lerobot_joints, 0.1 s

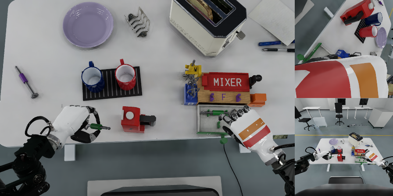R joints -12 -60 58 124 -134 -20 -12, 316 -187 217, 30 59 -75, 62 47 63, 25, tips -50 108 195, -57 155 213, -55 106 159, -75 108 152, -96 111 146. L joints -49 66 -6 -122 76 13 23, 321 174 189, -7 -81 -58, 99 0 -12, 17, tips 35 116 188, 39 167 196, 42 129 142, 58 138 132, 77 146 123. Camera 166 35 1075, 26 -1 -97, -3 -100 0
{"right_j1.pos": -11.8, "right_j2.pos": -59.9, "right_j3.pos": 57.8, "right_j4.pos": 123.5, "right_j5.pos": -133.5, "right_j6.pos": -20.2, "right_j7.pos": -12.3, "right_grip.pos": 25, "right_thumb_x.pos": -50.1, "right_thumb_y.pos": 108.1, "right_thumb_z.pos": 195.2, "right_index_x.pos": -57.0, "right_index_y.pos": 155.0, "right_index_z.pos": 213.0, "right_middle_x.pos": -54.6, "right_middle_y.pos": 106.4, "right_middle_z.pos": 158.7, "right_ring_x.pos": -75.1, "right_ring_y.pos": 107.8, "right_ring_z.pos": 151.8, "right_little_x.pos": -95.5, "right_little_y.pos": 111.3, "right_little_z.pos": 145.9, "left_j1.pos": -49.0, "left_j2.pos": 65.7, "left_j3.pos": -6.1, "left_j4.pos": -121.6, "left_j5.pos": 75.6, "left_j6.pos": 13.1, "left_j7.pos": 23.2, "left_grip.pos": 17, "left_thumb_x.pos": 34.6, "left_thumb_y.pos": 116.2, "left_thumb_z.pos": 187.6, "left_index_x.pos": 39.0, "left_index_y.pos": 167.5, "left_index_z.pos": 195.7, "left_middle_x.pos": 42.3, "left_middle_y.pos": 128.9, "left_middle_z.pos": 142.0, "left_ring_x.pos": 57.5, "left_ring_y.pos": 138.0, "left_ring_z.pos": 132.0, "left_little_x.pos": 77.0, "left_little_y.pos": 145.7, "left_little_z.pos": 123.0}

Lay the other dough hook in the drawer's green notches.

{"right_j1.pos": -12.0, "right_j2.pos": -64.4, "right_j3.pos": 59.6, "right_j4.pos": 124.9, "right_j5.pos": -132.4, "right_j6.pos": -23.0, "right_j7.pos": -7.9, "right_grip.pos": 32, "right_thumb_x.pos": -50.0, "right_thumb_y.pos": 109.0, "right_thumb_z.pos": 194.9, "right_index_x.pos": -57.0, "right_index_y.pos": 154.9, "right_index_z.pos": 213.0, "right_middle_x.pos": -54.6, "right_middle_y.pos": 106.4, "right_middle_z.pos": 158.7, "right_ring_x.pos": -75.1, "right_ring_y.pos": 107.8, "right_ring_z.pos": 151.8, "right_little_x.pos": -95.5, "right_little_y.pos": 111.3, "right_little_z.pos": 145.9, "left_j1.pos": -50.8, "left_j2.pos": 64.5, "left_j3.pos": -9.2, "left_j4.pos": -123.7, "left_j5.pos": 64.4, "left_j6.pos": 12.4, "left_j7.pos": 26.2, "left_grip.pos": 0, "left_thumb_x.pos": 34.6, "left_thumb_y.pos": 115.9, "left_thumb_z.pos": 187.7, "left_index_x.pos": 39.0, "left_index_y.pos": 167.6, "left_index_z.pos": 195.7, "left_middle_x.pos": 42.3, "left_middle_y.pos": 128.9, "left_middle_z.pos": 142.0, "left_ring_x.pos": 57.5, "left_ring_y.pos": 137.9, "left_ring_z.pos": 131.9, "left_little_x.pos": 77.0, "left_little_y.pos": 145.7, "left_little_z.pos": 123.0}
